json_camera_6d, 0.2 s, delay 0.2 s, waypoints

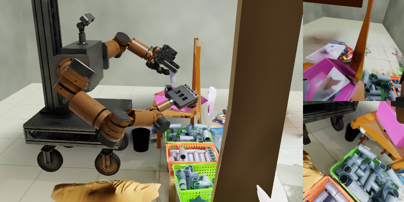R 174 -6 1824, -14 42 90, -99 -7 -12, 59, tips -94 -72 151, -110 -133 155, -85 -150 152, -37 -90 43, -19 -109 35. L 143 -186 1871, 65 74 17, 50 -26 -82, 28, tips -96 76 147, -98 117 148, -62 118 142, -36 90 43, -18 109 35. Camera 973, 0 -94 -34
{"right": {"position": [0.174, -0.006, 1.824], "rotation": [-0.016, 0.905, -0.425, -0.990, -0.075, -0.122], "gripper": 0.059, "thumb": [-0.094, -0.072, 0.151], "index": [-0.110, -0.133, 0.155], "middle": [-0.085, -0.150, 0.152], "ring": [-0.037, -0.090, 0.043], "little": [-0.019, -0.109, 0.035]}, "left": {"position": [0.143, -0.186, 1.871], "rotation": [0.566, -0.623, 0.540, 0.504, -0.257, -0.825], "gripper": 0.028, "thumb": [-0.096, 0.076, 0.147], "index": [-0.098, 0.117, 0.148], "middle": [-0.062, 0.118, 0.142], "ring": [-0.036, 0.090, 0.043], "little": [-0.018, 0.109, 0.035]}}

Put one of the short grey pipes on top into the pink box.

{"right": {"position": [0.187, 0.128, 1.789], "rotation": [-0.111, 0.723, -0.682, -0.994, -0.082, 0.075], "gripper": 0.058, "thumb": [-0.094, -0.072, 0.151], "index": [-0.110, -0.134, 0.155], "middle": [-0.085, -0.151, 0.152], "ring": [-0.037, -0.091, 0.042], "little": [-0.019, -0.109, 0.034]}, "left": {"position": [0.143, -0.186, 1.871], "rotation": [0.565, -0.625, 0.540, 0.503, -0.257, -0.825], "gripper": 0.026, "thumb": [-0.095, 0.074, 0.149], "index": [-0.097, 0.117, 0.149], "middle": [-0.063, 0.118, 0.142], "ring": [-0.037, 0.091, 0.042], "little": [-0.019, 0.109, 0.034]}}
